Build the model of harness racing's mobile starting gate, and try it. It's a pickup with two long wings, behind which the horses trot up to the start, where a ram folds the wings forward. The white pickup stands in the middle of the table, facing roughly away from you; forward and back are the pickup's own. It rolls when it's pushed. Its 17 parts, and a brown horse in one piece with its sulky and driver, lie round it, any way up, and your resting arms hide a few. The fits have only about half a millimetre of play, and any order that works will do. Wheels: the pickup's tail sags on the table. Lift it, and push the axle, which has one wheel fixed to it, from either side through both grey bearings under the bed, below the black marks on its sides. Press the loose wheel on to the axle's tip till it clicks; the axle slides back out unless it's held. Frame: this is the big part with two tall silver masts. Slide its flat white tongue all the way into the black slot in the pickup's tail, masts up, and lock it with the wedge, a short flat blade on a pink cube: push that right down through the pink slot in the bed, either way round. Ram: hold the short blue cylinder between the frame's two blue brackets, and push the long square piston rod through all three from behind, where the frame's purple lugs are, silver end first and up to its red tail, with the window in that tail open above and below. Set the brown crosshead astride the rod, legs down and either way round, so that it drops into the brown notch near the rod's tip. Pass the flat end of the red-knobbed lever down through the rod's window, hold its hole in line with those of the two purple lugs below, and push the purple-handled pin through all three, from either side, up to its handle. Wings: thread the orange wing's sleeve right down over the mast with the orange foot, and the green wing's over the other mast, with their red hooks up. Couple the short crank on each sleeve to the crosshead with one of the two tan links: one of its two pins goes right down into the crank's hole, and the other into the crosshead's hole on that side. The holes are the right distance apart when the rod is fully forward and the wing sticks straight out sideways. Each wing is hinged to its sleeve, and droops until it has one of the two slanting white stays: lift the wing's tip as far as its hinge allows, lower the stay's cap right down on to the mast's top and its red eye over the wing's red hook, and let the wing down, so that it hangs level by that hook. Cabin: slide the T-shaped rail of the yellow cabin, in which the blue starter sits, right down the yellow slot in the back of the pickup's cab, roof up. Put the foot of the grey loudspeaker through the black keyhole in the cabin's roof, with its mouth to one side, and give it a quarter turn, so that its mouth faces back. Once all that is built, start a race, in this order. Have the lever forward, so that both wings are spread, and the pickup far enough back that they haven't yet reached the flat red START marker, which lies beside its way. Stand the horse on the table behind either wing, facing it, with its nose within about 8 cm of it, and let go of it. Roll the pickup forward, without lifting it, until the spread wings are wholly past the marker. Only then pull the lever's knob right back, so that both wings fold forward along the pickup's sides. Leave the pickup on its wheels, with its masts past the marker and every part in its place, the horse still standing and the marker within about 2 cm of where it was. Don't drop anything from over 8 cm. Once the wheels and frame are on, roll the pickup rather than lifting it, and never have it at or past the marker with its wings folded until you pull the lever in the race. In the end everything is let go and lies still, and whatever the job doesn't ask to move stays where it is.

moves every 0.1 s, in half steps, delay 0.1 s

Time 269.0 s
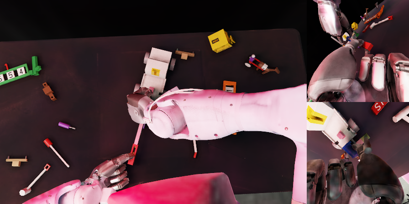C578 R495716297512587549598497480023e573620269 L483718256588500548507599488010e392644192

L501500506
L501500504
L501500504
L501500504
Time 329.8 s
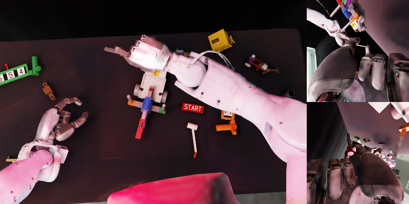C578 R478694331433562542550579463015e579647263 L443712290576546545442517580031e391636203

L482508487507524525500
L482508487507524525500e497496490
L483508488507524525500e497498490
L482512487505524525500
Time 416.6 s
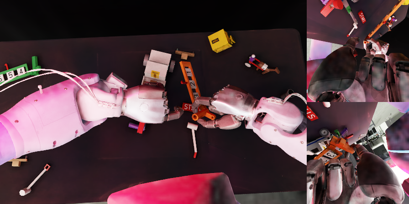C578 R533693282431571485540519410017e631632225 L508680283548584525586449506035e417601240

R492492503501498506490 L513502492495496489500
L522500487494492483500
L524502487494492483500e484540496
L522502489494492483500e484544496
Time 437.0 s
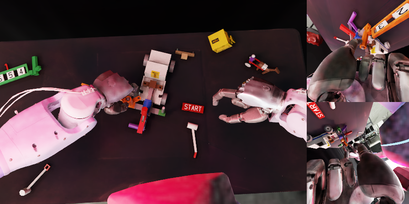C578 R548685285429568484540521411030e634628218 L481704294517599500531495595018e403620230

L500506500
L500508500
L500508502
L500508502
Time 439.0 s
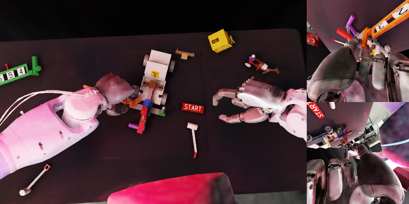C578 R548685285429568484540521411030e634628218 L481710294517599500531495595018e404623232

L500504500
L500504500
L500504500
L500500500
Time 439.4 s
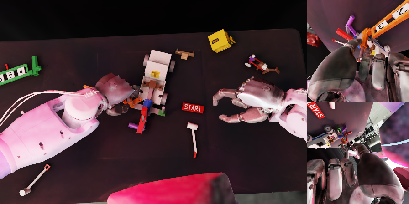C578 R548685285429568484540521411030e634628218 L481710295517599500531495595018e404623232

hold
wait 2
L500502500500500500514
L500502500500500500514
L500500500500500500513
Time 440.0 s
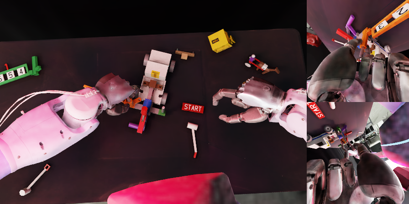C578 R548685285429568484540521411030e634628218 L481710295517599500531495595022e405623232

hold
hold
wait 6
R498502502 L496488499
R497504506500502498500 L494478499
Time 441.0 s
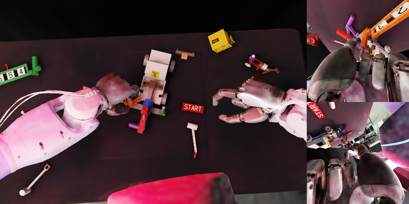C578 R548685285429568484540521411030e634628218 L481710294517599500531495595028e404623232

R499506508501504496500 L492474499
R499506508 L492474499
R497504506498502498500 L492472499
R497504508499502496500 L492472499
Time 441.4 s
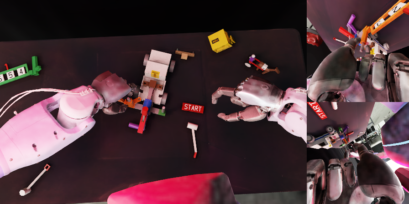C578 R547686286430569485539520410030e634628219 L479704294517599500531495595028e403620230

R497502504 L496484499
R497506510501502496500 L488492498
R495512520499506492500 L478492497
R493514523499506492500 L472496496
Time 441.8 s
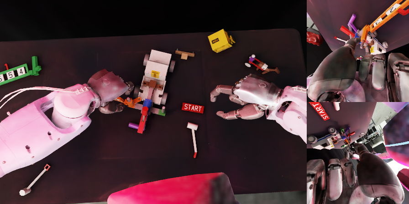C578 R547688288432572486538518409030e633628220 L477701294517599500531495595028e401619228

R493512521499506492500 L472498496
R493512521499506492500 L472498496
R493514521499506492500 L472500496
R493514521499506492505 L484500498
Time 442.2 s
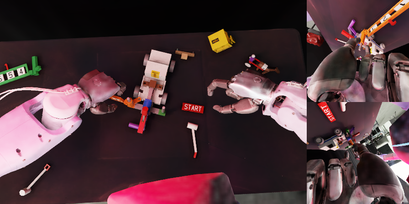C578 R545690293436576489534515407030e632630224 L471700294517599500531495595028e399618224

R495512522499506492505
R493512521499506490505
R493514523499506490500
R493514523499506492500
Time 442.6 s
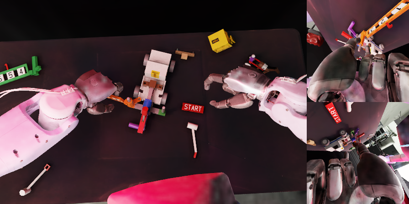C578 R544693298441580491531512406035e630631227 L470700294517599500531495595028e398618223

R493512521499506492500
R493512521499506492505
R493512521499506492505
R493514521499506492500
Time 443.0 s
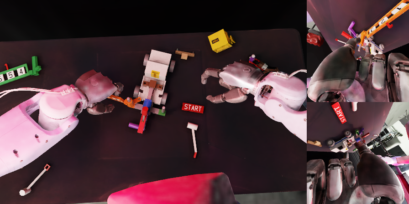C578 R543696302445583493527510404038e628632231 L470700294517599500531495595028e398618223

R493514523501506492500
R493512521501506492500
R493512521499506490500
R495514522499506490500
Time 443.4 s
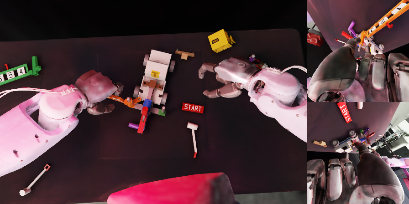C578 R541698307450587496522508403040e626634235 L470700294517599500531495595028e398618223

R493514521499506492500
R493514521499506492500
R493514521499506492500
R493514521497506492500
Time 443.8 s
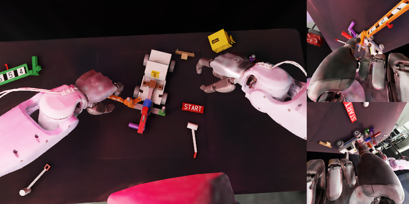C578 R540701312456590497518506402040e623635239 L470700294517599500531495595028e398618223

R493514521499506492500
R493512521499508492500
R493514521499508492500
R493514521499506492500
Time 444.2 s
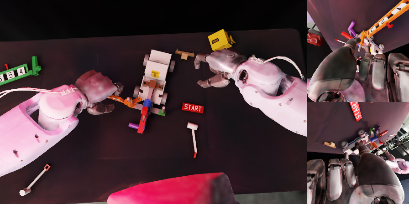C578 R539704317462592499513504401040e619636243 L470700294517599500531495595028e398618223

R493514521499506492500
R493512521499506492500
R493512521499506492500
R493514521499506492500
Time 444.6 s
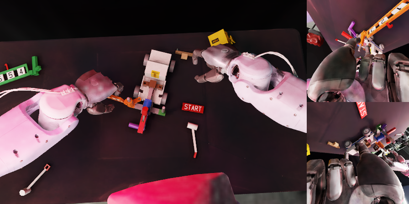C578 R538706321467595500509503400040e615637247 L470700294517599500531495595028e398618223

R491514521497506492500
R491514521497506492500
R493514521499506490500
R493514521499506490500
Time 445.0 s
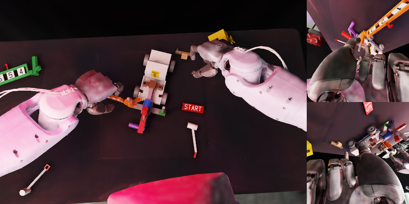C578 R536709326474597500504501400040e610639252 L470700294517599500531495595028e398618223

R493512521499506492500
R493512521499506492500
R493514521499506492500
R491514521499506492500
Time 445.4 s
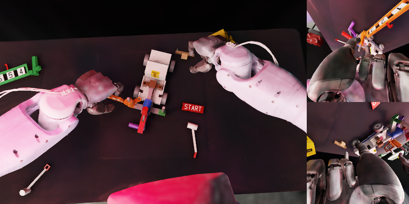C578 R535712331480598501499501400040e604640255 L470700294517599500531495595028e398618223

R491514521499506492500
R491514521499506492500
R493512519499506492500
R497508510499504496500
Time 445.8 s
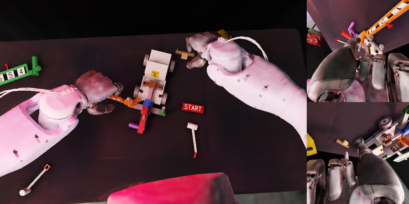C578 R533715336487599501494501400040e598641259 L470700294517599500531495595028e398618223

R497508510499504496500
R496510514499504494500e476494513
R494510511499502494500e476494513
R496508514501504496500
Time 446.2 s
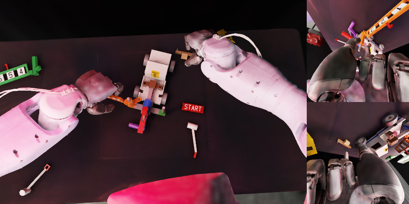C578 R532716338491600501492500400040e594641261 L470700294517599500531495595028e398618223

R496510512499504496500
R495508509
R495508507501502496500
R497508506
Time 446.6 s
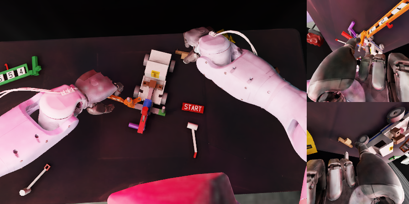C578 R532718341493600501489500401040e590641262 L470700294517599500531495595028e398618223

R499508506498502498500
R499508506
R497508504500502498500
R497508504
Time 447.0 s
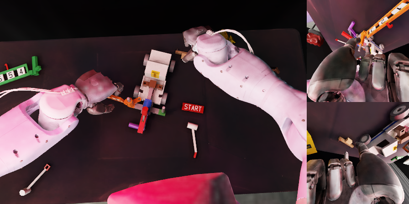C578 R531719342495600500488500401040e587642263 L470700294517599500531495595028e398618223

R497508504500502498500
R500506502e489492505
R500504502e491490505
R499504504500500498500
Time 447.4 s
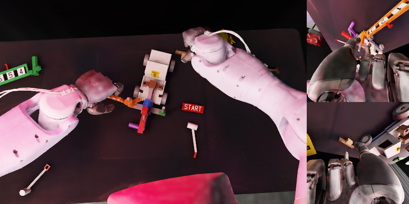C578 R531721343496600501487500401040e585642264 L470700294517599500531495595028e398618223

R498506502
R498506502
R500508502498502498500
R500508502
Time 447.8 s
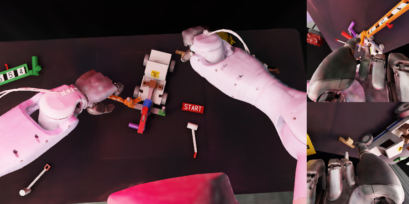C578 R531721343497600501486500401040e584642264 L470700294517599500531495595028e398618223

R498508502
R498508502
R498504500
hold
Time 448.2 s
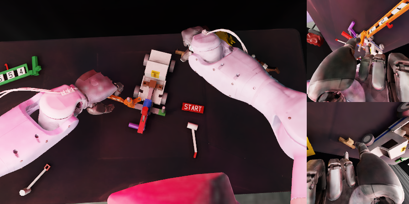C578 R531723344498600500485500401040e582642265 L470700294517599500531495595028e398618223

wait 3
R502504500
R502506500
R500508500
R498508500
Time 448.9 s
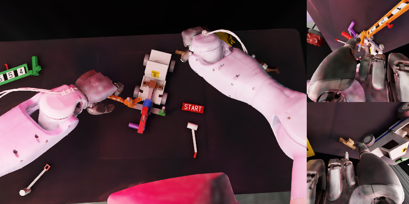C578 R531724344498600500485500401040e582643265 L470700294517599500531495595028e398618223

R498508500
R500504500
R500504500
R500506500
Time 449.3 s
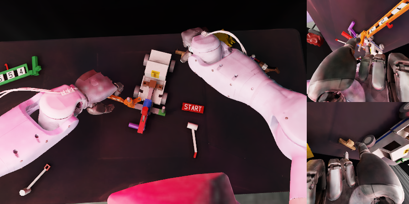C578 R531725344498600500485500401040e581643264 L470700294517599500531495595028e398618223

R500508498
R500508500
R500508500498500500500
R498506500
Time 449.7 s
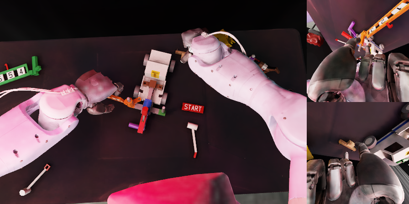C578 R531726344498600500485500401040e580644264 L470700294517599500531495595028e398618223

R498506498
R498508498
R500508500e492494503
R500508500e491494505
